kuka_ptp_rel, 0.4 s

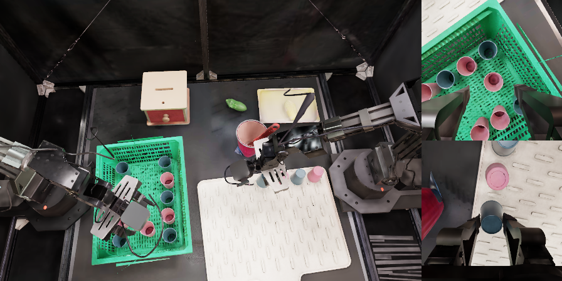R joints 0 -1 34 -1 55 -15, 10 -161 75, 0 4 -100, -96 -27 -2, 31. L joints -23 -23 41 0 50 5, -116 191 160, -15 -32 -94, -87 50 -4, 52. Camera -305 1 968, 45 0 -90, -5 -100 -2

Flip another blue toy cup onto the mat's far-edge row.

R: PTP_REL {A1 0.10, A2 0.26, A3 -0.09, A4 -0.01, A5 0.05, A6 0.15}
R: GRIP(24.7)
L: PTP_REL {A1 0.10, A2 0.19, A3 0.05, A4 -0.06, A5 -0.11, A6 0.16}
L: GRIP(52.8)
